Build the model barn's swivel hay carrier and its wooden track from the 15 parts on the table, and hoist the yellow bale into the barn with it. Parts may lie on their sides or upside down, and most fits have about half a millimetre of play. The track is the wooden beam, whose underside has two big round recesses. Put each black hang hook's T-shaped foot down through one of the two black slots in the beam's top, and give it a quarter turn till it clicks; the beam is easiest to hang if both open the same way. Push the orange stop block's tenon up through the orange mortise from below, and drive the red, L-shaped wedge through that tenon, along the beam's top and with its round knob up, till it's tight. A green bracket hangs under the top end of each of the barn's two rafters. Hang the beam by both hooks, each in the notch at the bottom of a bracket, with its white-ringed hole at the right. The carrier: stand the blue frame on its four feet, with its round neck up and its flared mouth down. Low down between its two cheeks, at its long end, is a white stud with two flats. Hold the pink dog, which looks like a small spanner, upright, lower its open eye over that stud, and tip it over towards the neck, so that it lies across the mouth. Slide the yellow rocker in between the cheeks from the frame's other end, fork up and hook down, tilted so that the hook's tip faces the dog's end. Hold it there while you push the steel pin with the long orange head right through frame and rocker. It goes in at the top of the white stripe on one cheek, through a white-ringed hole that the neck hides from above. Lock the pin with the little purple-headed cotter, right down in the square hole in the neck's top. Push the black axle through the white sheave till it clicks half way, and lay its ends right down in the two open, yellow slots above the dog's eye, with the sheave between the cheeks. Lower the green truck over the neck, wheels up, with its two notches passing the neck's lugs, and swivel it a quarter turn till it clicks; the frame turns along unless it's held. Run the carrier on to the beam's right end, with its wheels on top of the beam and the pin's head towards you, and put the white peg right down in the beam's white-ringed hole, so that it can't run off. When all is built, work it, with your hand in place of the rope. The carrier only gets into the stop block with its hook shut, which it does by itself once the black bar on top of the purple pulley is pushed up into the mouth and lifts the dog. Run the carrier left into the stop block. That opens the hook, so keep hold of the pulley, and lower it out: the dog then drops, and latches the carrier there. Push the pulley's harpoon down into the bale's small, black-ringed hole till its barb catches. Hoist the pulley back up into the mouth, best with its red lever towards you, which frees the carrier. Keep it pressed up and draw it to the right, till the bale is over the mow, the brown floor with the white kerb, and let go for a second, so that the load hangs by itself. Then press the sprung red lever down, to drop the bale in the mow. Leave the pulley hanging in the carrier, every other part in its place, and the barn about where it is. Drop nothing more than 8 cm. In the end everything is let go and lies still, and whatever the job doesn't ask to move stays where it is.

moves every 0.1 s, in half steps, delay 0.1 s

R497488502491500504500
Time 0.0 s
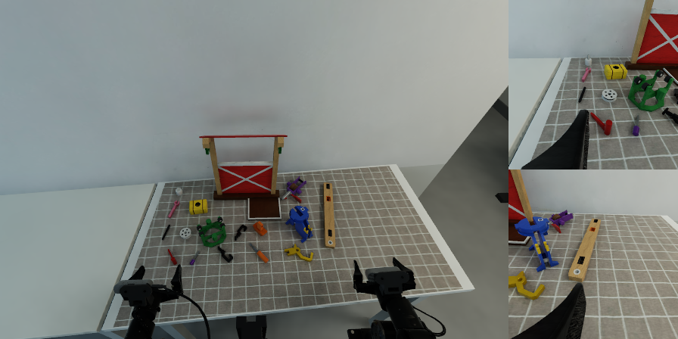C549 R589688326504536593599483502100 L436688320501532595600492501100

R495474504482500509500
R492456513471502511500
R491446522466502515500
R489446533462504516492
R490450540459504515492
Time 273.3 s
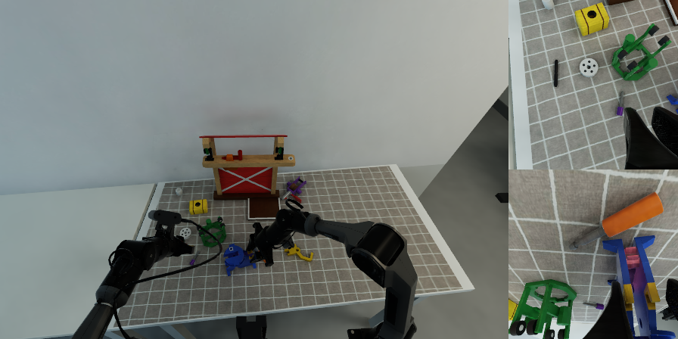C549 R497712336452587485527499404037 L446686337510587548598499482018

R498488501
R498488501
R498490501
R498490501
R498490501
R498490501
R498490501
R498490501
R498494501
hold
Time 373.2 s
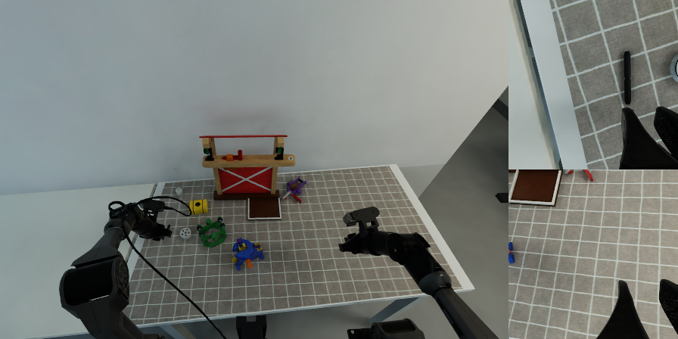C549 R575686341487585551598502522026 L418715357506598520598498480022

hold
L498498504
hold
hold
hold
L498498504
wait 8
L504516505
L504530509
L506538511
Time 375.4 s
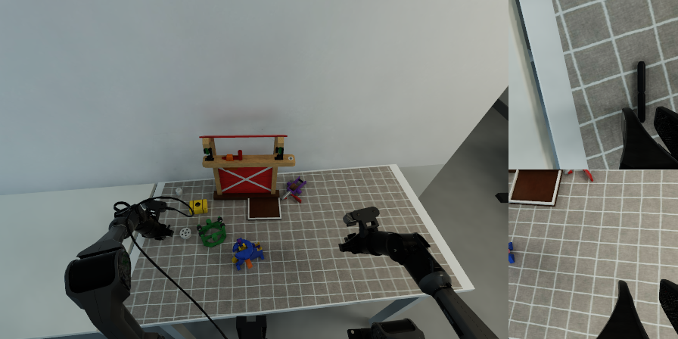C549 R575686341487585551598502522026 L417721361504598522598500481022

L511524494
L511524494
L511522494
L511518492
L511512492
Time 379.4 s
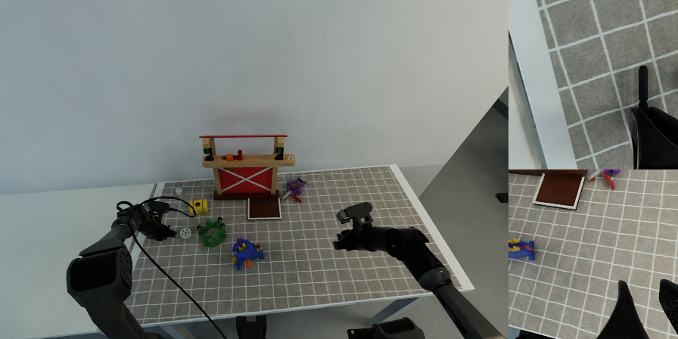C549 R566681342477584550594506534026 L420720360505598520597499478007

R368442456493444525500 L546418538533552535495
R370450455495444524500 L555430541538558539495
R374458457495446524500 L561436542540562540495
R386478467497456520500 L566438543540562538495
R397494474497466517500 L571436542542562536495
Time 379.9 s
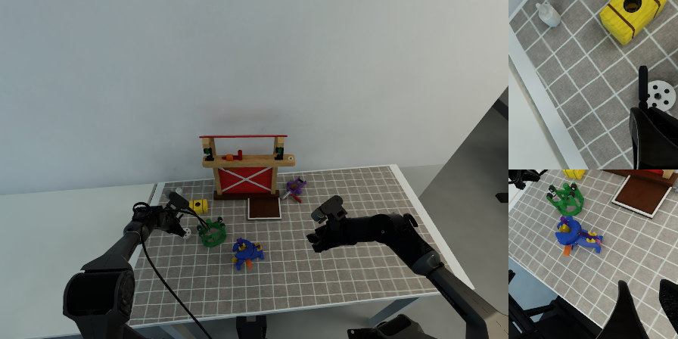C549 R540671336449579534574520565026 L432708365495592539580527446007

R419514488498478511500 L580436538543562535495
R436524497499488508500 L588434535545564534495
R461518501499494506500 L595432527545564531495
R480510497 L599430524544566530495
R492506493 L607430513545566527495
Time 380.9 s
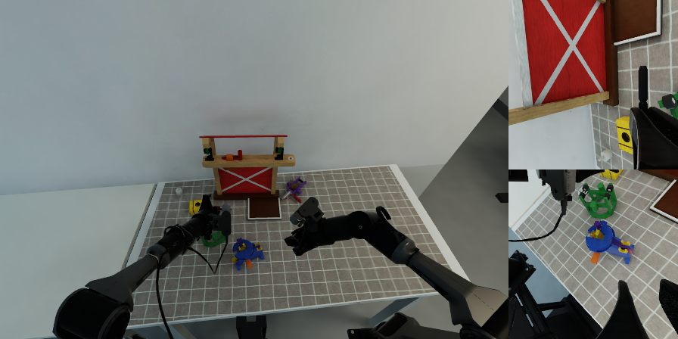C549 R526673335440576526563525573026 L472692369522562576497578437007

R497506492 L626436449546568516495
R497506492 L626436442545568514495
R498504494 L622440430544568512495
R499502496 L618442421546568511495
L603448421542562509495
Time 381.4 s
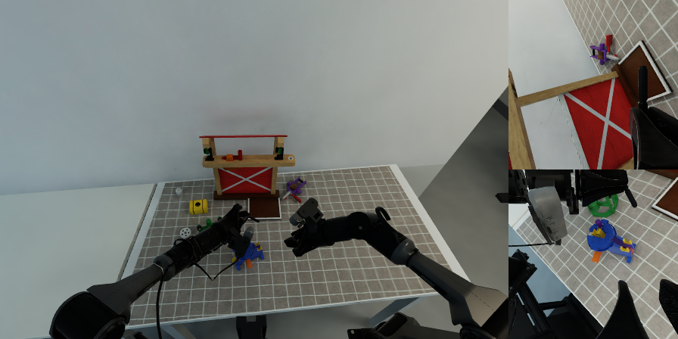C549 R526674334440576525563526573026 L497685358552546572464588470007

L590452424539558509495
L571456438534546505495
L558460447528540504495
L533468468520524500495
L517472485512512499495
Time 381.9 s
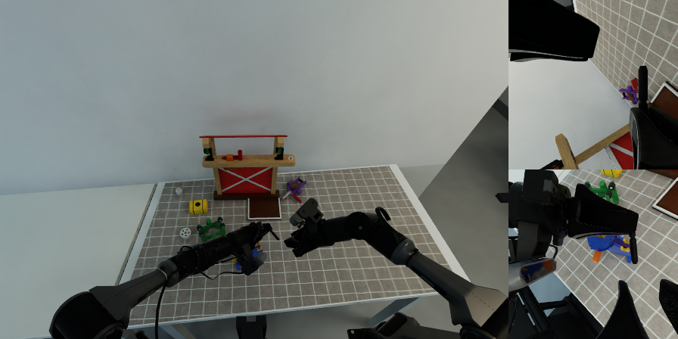C549 R526674334440576525563526573026 L513680345573536558453588503007

L508474497508504497495
L504476499506502498495
L503476500505502496495
L501476502505502496495
L502476503505500496495
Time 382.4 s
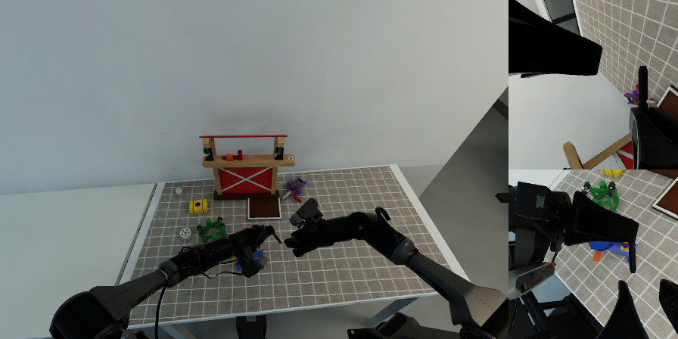C549 R526674334440576525563526573026 L515680344574536556453588507007

L502476503505500496495
L501474504506500495495
L501474504505500494495
L501474504504500495495
L501476504504498495495
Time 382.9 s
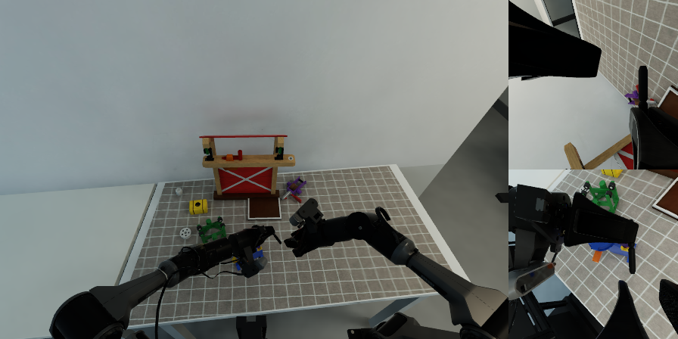C549 R526674334440576525563526573026 L515680344575536556452588508007

L501476504504498495495
L501476504504498495495
L501478504
L500478503
L500478503
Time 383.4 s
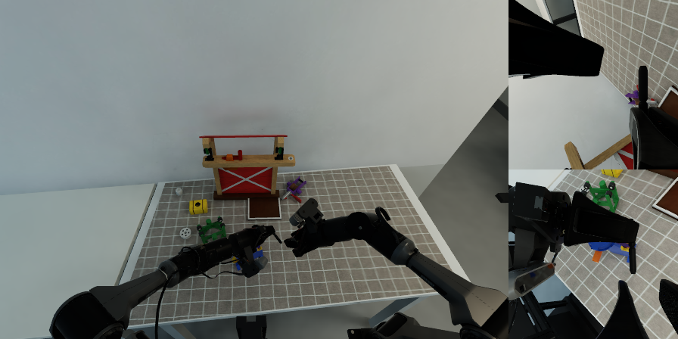C549 R526674334440576525563526573026 L515680344575535556453588507007

L500478503
L500478503
L500478503
L500478503
L500478503
L500478503
L501482504
L501486504
L501490504
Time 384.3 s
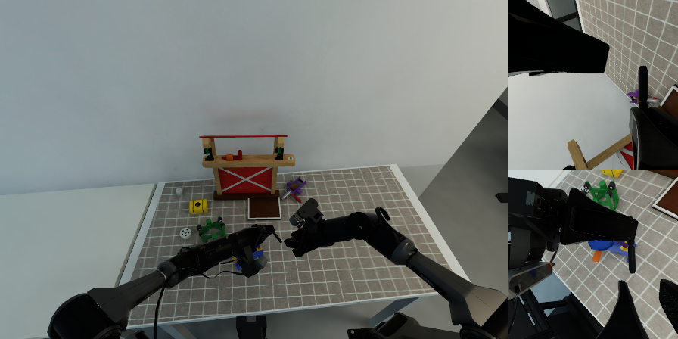C549 R526674334440576525563526573026 L515678344575534557454588508007

L501490504
R488514504 L501490504
R480526507 L501490504
R476532511500502500500 L501490504
R480528513 L501492504
R482522513 L500494503
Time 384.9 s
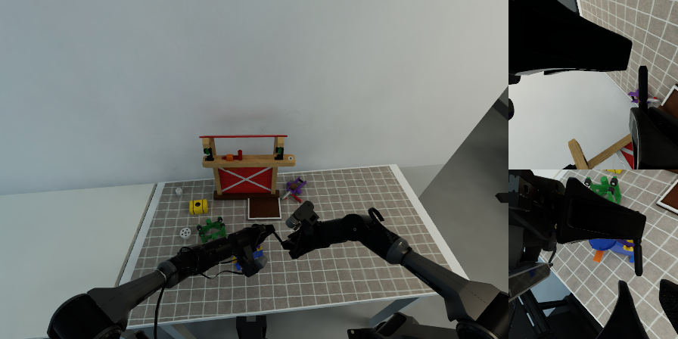C549 R524678334440576524563527573026 L515678344575534557454588508007

R484520512 L500494503
R484518512 L500494503
R486518511501502502500 L500496503
R487516512 L500496503
R487516512 L500496503
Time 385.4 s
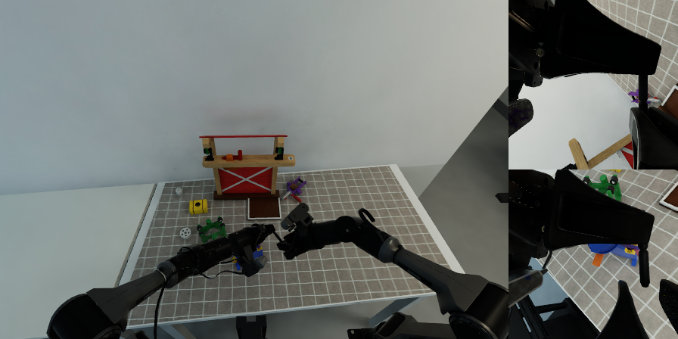C549 R521681335440576524563527573026 L515678344575534557454589508007

R488514511 L500496503
R492510509 L500496503
R495506506 L500496503
R496504505502502499475 L500496503
R498504507502502499475 L501496502
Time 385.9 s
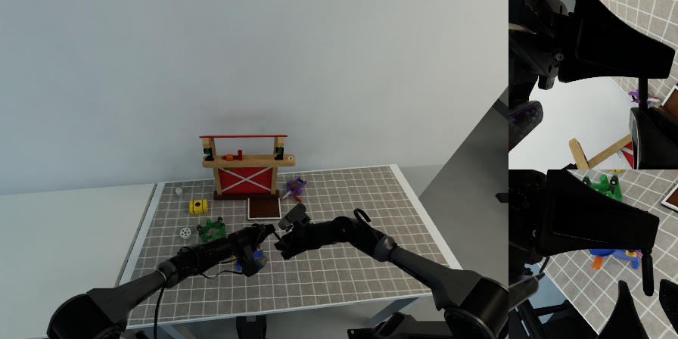C549 R520683336439576524563527573019 L515678344575534557454589508007

R498504507500502500489
R496504501500500500495
R496504501500500500495
R496504501500500500495
R496504501
R496504501
R496504501
R496504501
R496504501
R496504501
R497502500
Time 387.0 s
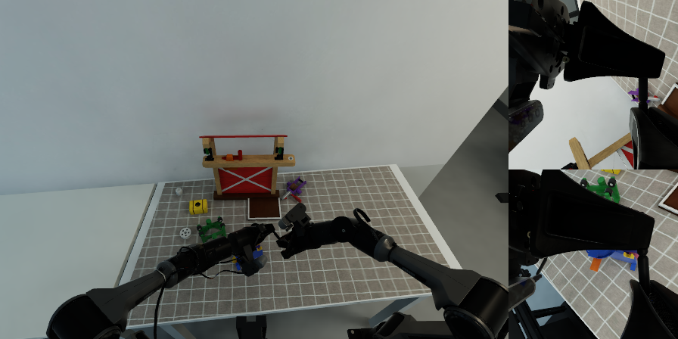C549 R520683336440576525564526572007 L515677344575534557454588508007

hold
hold
L503496500502502499514
L503496500502502499512
L490494493500502500508
L477498485
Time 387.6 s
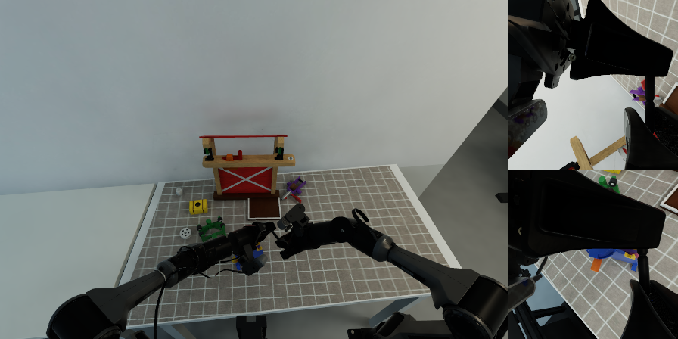C549 R519683336440576525563527573007 L515677344575533558454588508017

L471496481498500501500
R504500502 L471494477
R504500502 L477498482
R504500502 L478504484
R504500502 L477516485
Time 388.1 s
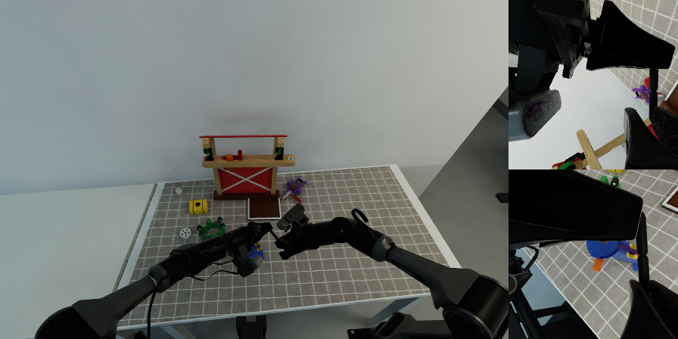C549 R519683336439575525563527573007 L512673342576531557456589509018

R504500502 L474520485496498505500
R504500502 L474520485496498505500
R504500502 L475520486496498505500
R504500502 L479520488496500505500
L484522492496500505500
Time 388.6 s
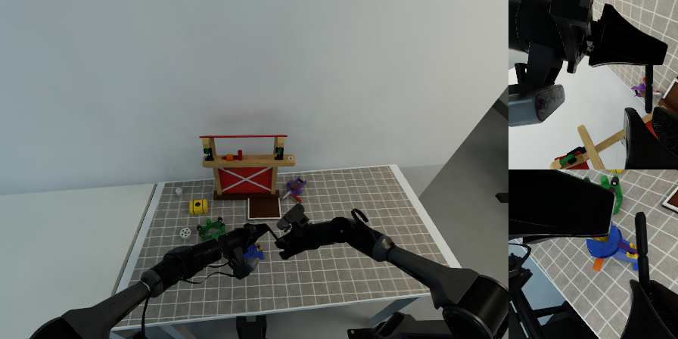C549 R519683336439576525563527573007 L509671340576531558456589509018

L488524494496500505500
L488524494496498505500
L488524494496498505500
L489524496496498505500
L488526497496498505500
L488526497496498505500
L488524497496498505500
L488524497496498505500
L489524496496498505500
L489524496496498505500
L488524497496498505500
L488524497496498505500
L488524497496498505500
L488524497496498505500
L488524497496498505500
L489524496496498505500
L488524497496498505500
L490520497
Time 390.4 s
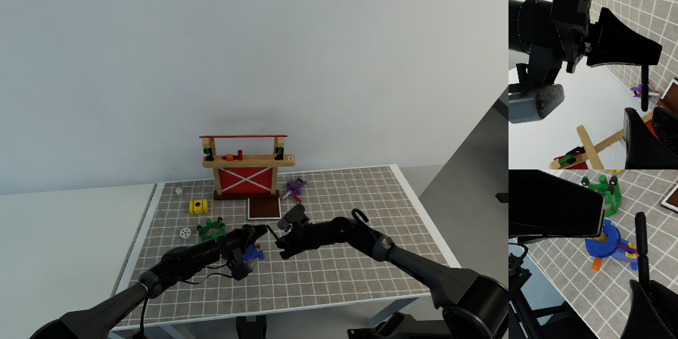C549 R519684336440576525563527573007 L509672339576532557456589509018

L492516499
L492516499
L492516499
L493516498
L493516498
L480516517488486497500
L469516538478474491500
L448520558467458482500
L435524573459448475500
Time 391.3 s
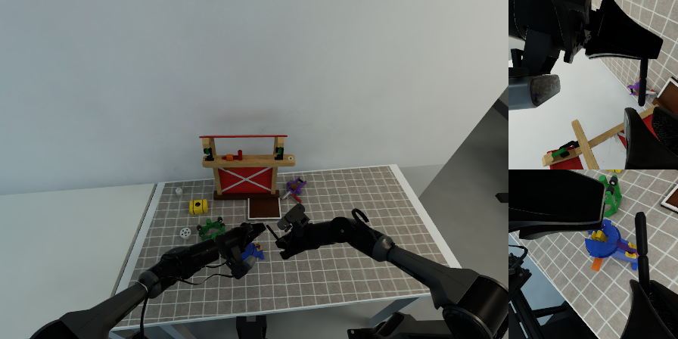C549 R519684336439576525563527573007 L506672342573532560460591501018

L425530577454442472500
L421534575453442470500
L417538569453442470500
L414538566455442469500
L413542557455440466500
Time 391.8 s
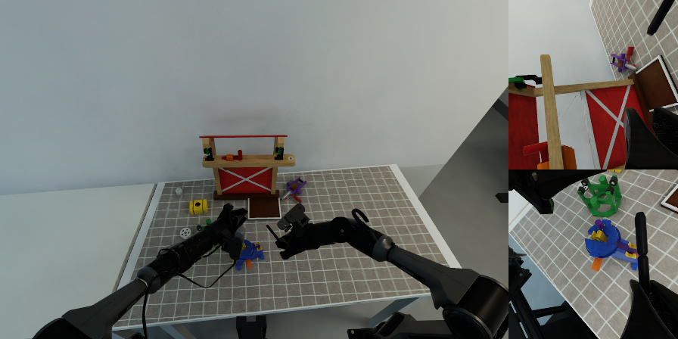C549 R519684336439576525563527573007 L493675355555537575487592464018

L412546553455440466500
L409550545457440465500
L410552539457442465500
L409554532458442464505
L412554525457442462505
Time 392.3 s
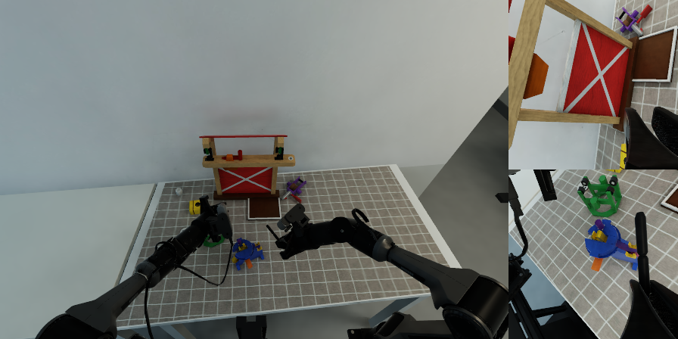C549 R519684336439576525563527573007 L477680364534547581528577443018

L413556517459442461505
L414558511460442460500
L416560505462442461500
L420560499463442460500
L424560494463442460505
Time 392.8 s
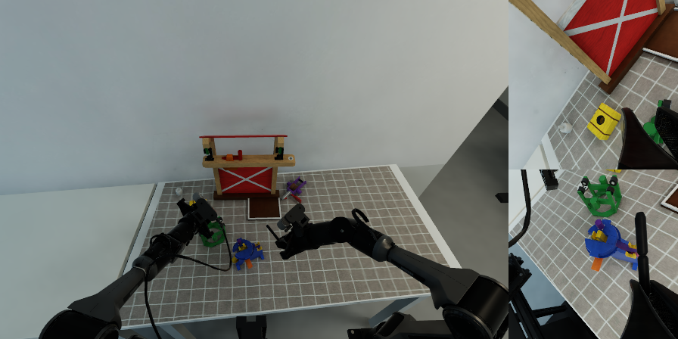C549 R519684336439576525563527573007 L461688368518559578569549447023

L428560491465442459505
L434560484465442459500
L436560480465442459500
L441558477466442458500
L444558472466442458500
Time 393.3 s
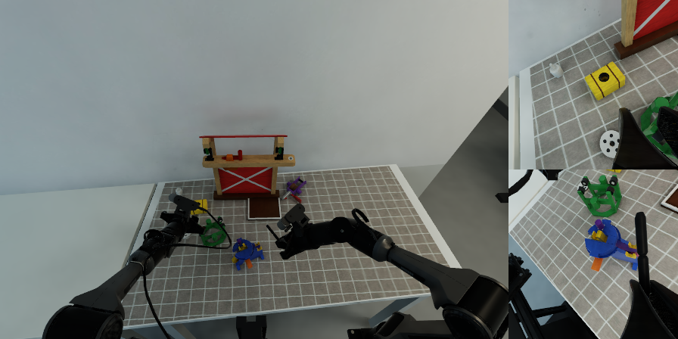C549 R519684336439576525563527573007 L448696367507572570595515474028

L452556468467442455506
L456556468467442455506
L462554466470442455505
L467552465470442455500
L473548463470442455500
